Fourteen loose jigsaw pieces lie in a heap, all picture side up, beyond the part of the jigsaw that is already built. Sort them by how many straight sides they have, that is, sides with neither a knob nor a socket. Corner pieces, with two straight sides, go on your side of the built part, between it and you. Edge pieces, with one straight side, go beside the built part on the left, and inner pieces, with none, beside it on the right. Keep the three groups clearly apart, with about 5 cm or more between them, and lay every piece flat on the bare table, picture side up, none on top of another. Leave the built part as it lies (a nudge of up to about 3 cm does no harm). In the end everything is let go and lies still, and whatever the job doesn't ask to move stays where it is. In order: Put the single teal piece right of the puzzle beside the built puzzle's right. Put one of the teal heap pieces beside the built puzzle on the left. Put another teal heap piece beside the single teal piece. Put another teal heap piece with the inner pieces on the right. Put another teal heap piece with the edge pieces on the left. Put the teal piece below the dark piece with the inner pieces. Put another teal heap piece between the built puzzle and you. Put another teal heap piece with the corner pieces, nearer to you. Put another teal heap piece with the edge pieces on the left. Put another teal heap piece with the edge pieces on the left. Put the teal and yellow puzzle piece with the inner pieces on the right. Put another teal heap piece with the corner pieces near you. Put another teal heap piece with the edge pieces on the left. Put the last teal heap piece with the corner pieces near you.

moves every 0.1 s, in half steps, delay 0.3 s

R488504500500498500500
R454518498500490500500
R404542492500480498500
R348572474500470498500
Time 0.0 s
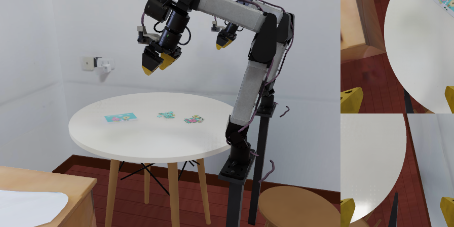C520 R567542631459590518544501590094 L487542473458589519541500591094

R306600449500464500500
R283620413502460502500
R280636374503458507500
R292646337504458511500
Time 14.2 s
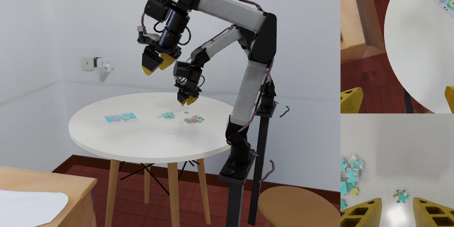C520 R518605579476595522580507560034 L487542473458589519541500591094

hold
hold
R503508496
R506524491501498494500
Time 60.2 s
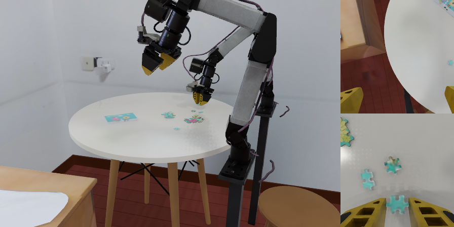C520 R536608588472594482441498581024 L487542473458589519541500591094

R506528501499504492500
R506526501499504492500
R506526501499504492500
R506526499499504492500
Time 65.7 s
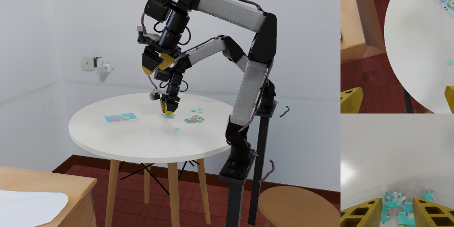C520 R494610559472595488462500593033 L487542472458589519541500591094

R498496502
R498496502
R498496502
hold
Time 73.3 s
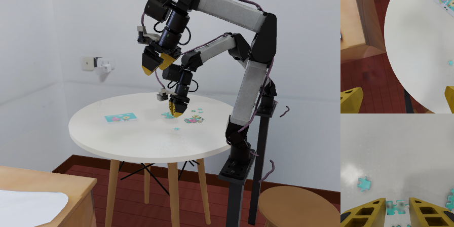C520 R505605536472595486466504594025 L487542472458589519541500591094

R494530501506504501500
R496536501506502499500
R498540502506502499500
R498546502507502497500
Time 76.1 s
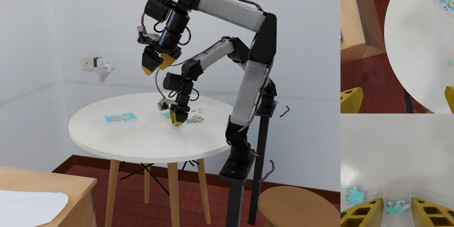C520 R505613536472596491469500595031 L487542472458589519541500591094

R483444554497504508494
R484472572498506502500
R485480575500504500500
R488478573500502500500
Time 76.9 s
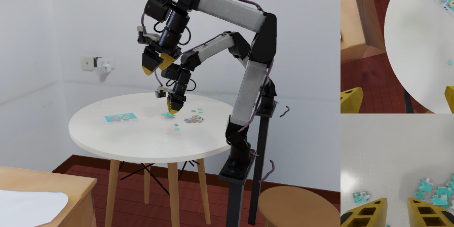C520 R499605552467594493476499597022 L487542472458589519541500591094

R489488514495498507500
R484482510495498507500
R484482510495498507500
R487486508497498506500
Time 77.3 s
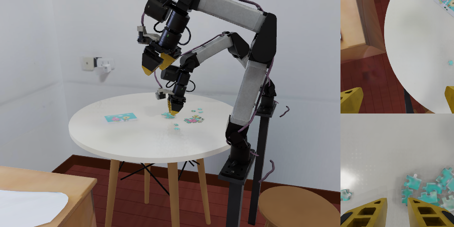C520 R501608554470595494476498597022 L487542472458589519541500591094

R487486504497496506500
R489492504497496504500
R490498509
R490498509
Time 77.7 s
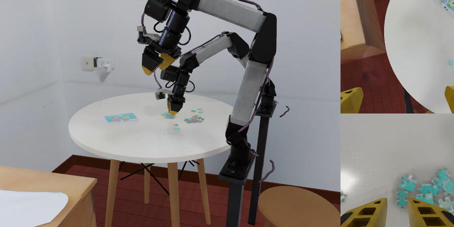C520 R500609556469595494477499597022 L487542472458589519541500591094

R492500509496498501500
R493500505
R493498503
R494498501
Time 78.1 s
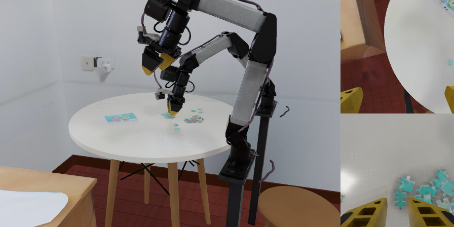C520 R500609557469595494477498597022 L487542472458589519541500591094

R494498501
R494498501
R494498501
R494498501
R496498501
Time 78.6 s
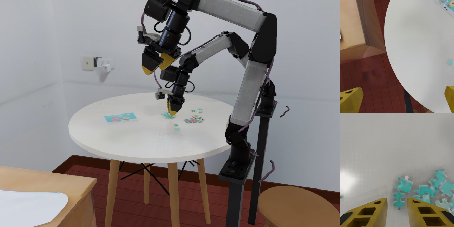C520 R500609557469595494477499597022 L487542472458589519541500591094

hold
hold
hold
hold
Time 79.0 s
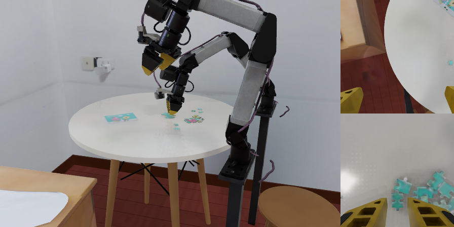C520 R499609557469595492476500597022 L487542472458589519541500591094

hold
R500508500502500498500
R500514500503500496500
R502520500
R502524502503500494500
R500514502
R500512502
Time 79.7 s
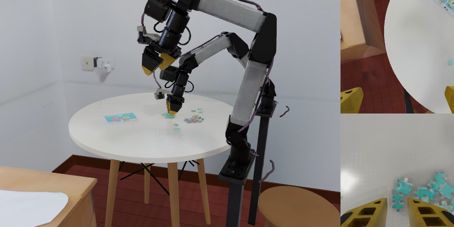C520 R499610557469595492475500597022 L487542472458589519541500591094

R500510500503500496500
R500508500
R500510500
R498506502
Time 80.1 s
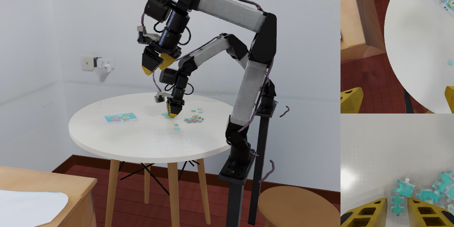C520 R500613557471596493475500597022 L487542472458589519541500591094

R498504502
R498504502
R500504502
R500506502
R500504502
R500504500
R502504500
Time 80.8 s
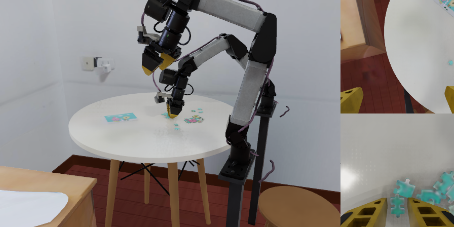C520 R500613557472596493475500597022 L487542472458589519541500591094

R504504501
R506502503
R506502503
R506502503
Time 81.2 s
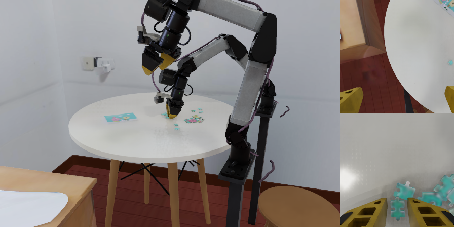C520 R499614557471596493475500597022 L487542472458589519541500591094

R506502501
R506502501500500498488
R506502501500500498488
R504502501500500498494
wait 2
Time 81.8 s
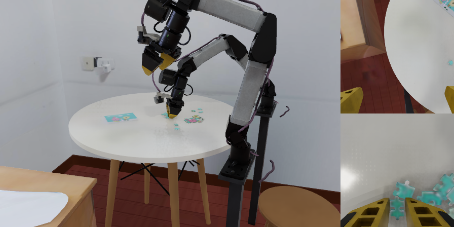C520 R499614558472596493475500597014 L487542472458589519541500591094

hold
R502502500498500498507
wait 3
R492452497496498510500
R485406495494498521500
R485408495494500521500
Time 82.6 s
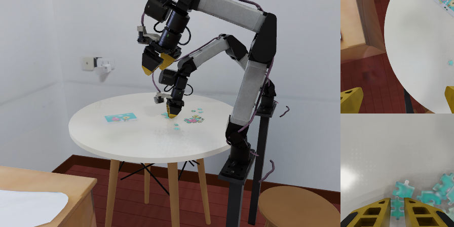C520 R500614558472596493475500597014 L487542472458589519541500591094

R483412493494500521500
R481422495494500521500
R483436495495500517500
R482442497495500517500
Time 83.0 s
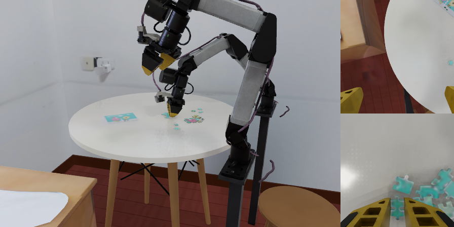C520 R500611558472596493475500597014 L487542472458589519541500591094

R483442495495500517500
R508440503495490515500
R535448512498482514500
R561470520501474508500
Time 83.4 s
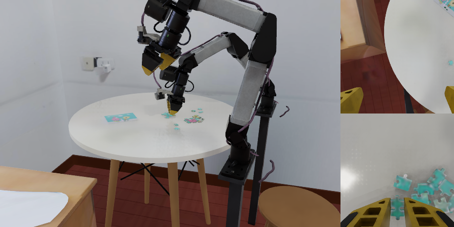C520 R500608558470595493475500597014 L487542472458589519541500591094

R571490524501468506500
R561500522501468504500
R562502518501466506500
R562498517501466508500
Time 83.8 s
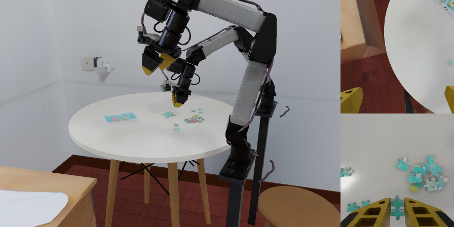C520 R508600560467594489468499595014 L487542472458589519541500591094

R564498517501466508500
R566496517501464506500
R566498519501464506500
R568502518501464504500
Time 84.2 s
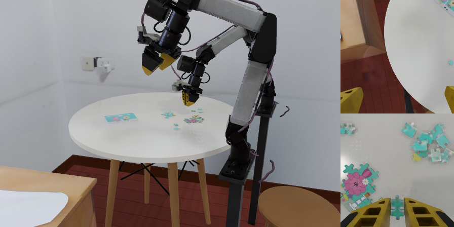C520 R521601565470594486454498589014 L487542472458589519541500591094

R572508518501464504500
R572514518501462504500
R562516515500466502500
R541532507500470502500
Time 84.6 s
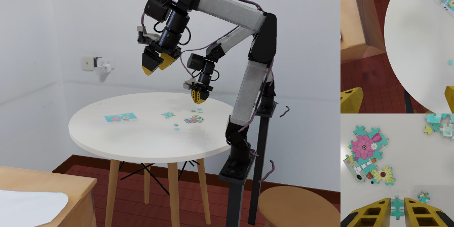C520 R535599569471594482439496579014 L487542472458589519541500591094

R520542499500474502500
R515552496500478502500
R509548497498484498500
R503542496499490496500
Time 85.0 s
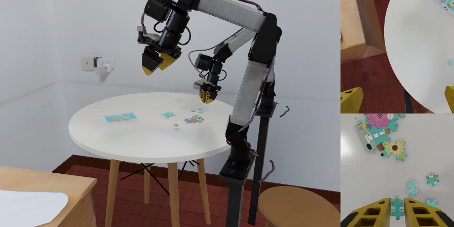C520 R543602572473594479429495570014 L487542472458589519541500591094

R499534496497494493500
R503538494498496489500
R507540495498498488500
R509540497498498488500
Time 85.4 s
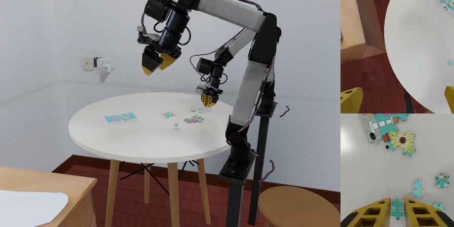C520 R544606572474594478425494566014 L487542472458589519541500591094

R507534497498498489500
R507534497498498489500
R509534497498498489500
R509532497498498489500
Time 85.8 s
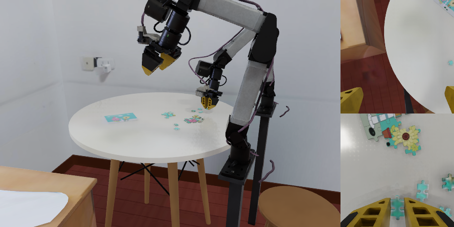C520 R545609572477595478425497566014 L487542472458589519541500591094

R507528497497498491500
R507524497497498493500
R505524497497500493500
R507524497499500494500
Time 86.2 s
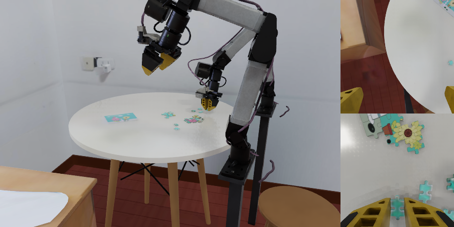C520 R545610572478595478424498565014 L487542472458589519541500591094

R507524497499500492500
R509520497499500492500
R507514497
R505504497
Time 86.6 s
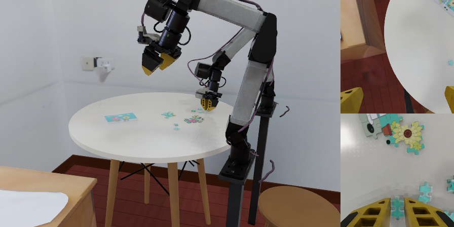C520 R545611572479595478424499565014 L487542472458589519541500591094

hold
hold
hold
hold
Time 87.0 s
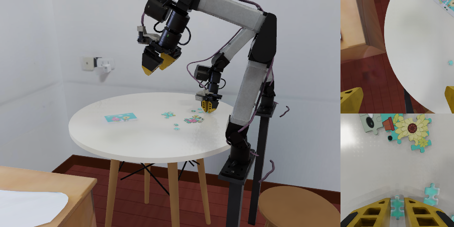C520 R546613572481596477424501565014 L487542472458589519541500591094

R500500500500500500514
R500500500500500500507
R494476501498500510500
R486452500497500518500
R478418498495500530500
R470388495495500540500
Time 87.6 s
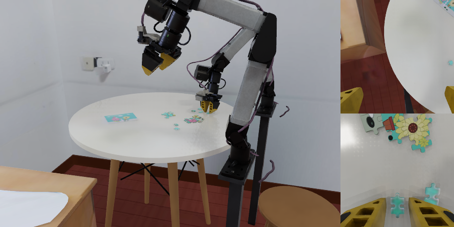C520 R546613572482596477424501565023 L487542472458589519541500591094

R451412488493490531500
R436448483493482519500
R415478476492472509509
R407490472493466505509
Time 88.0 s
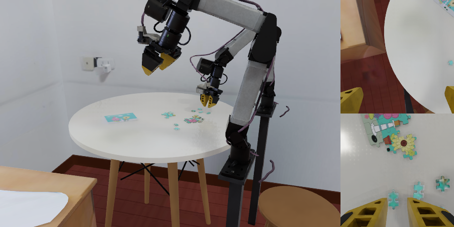C520 R543601571468591475425491565021 L487542472458589519541500591094

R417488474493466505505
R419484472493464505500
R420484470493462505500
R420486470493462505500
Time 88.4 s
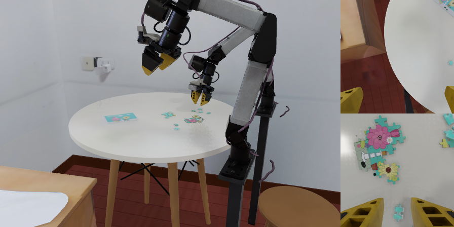C520 R532601568470590469418493557029 L487542472458589519541500591094

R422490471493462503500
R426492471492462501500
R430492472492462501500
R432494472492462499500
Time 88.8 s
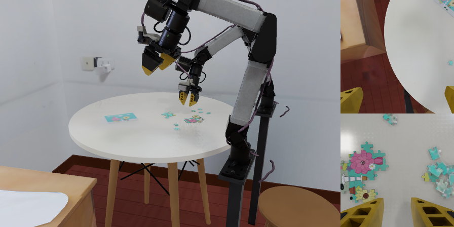C520 R517601564474588461410493544030 L487542472458589519541500591094

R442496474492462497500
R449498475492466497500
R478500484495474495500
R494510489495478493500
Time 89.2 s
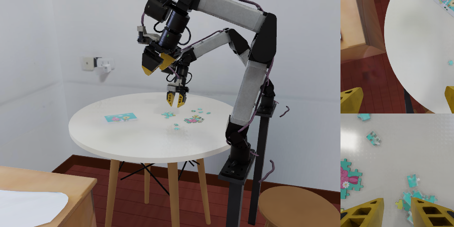C520 R503601560479586454405492529030 L487542472458589519541500591094

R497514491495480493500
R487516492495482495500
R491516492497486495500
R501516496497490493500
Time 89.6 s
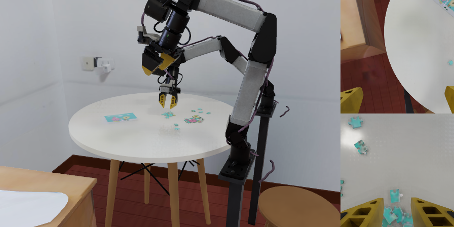C520 R495602557486585450402493516030 L487542472458589519541500591094

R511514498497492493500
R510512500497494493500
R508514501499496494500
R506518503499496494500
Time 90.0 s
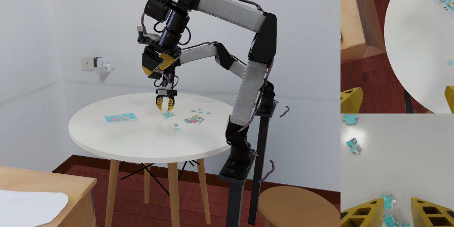C520 R493606556488585448401494512030 L487542472458589519541500591094

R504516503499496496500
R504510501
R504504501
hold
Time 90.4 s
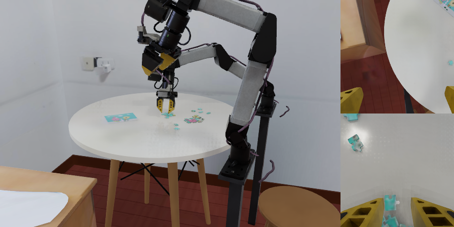C520 R494608557491585448401497511030 L487542472458589519541500591094

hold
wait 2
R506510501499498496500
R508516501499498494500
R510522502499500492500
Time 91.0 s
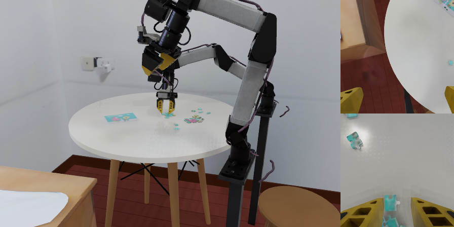C520 R494609557491585448401497511030 L487542472458589519541500591094

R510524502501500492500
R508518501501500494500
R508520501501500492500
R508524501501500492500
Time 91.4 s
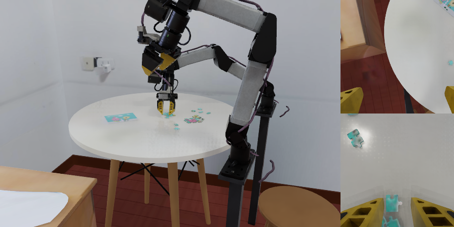C520 R495610557493585448401498510030 L487542472458589519541500591094

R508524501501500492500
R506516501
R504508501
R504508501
